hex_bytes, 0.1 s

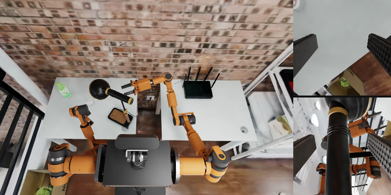R -138 1014 585, -95 9 -31, 12 99 -8, 72. L -415 1264 479, 0 97 24, 72 16 -68, 71. Camera 1449, 2 88 47, 100 -2 0

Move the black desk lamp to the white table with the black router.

8058087FB80180180A02F800800800800800800047
